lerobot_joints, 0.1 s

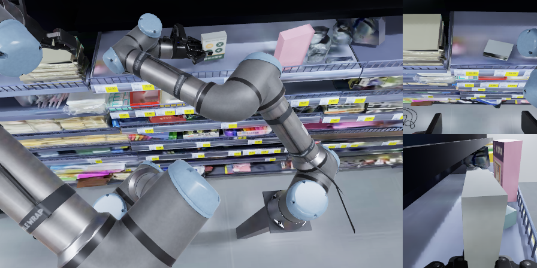R joints -38 -138 -43 -151 43 164, 625 -50 75, 21 -93 -31, -98 -19 -7, 23. L joints -44 -60 -92 -99 70 41, 376 383 324, 46 -1 -89, 2 -100 2, 88. Camera -127 23 764, 46 -2 -89, -6 -100 -1
{"right_j1.pos": -37.8, "right_j2.pos": -138.4, "right_j3.pos": -43.3, "right_j4.pos": -151.1, "right_j5.pos": 42.7, "right_j6.pos": 163.5, "right_grip.pos": 26, "left_j1.pos": -43.8, "left_j2.pos": -59.6, "left_j3.pos": -91.9, "left_j4.pos": -98.9, "left_j5.pos": 70.3, "left_j6.pos": 40.8, "left_grip.pos": 100}

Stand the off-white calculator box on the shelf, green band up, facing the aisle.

{"right_j1.pos": -37.5, "right_j2.pos": -133.2, "right_j3.pos": -49.7, "right_j4.pos": -141.6, "right_j5.pos": 43.6, "right_j6.pos": 159.2, "right_grip.pos": 0, "left_j1.pos": -43.9, "left_j2.pos": -59.5, "left_j3.pos": -93.3, "left_j4.pos": -98.2, "left_j5.pos": 67.6, "left_j6.pos": 44.4, "left_grip.pos": 58}
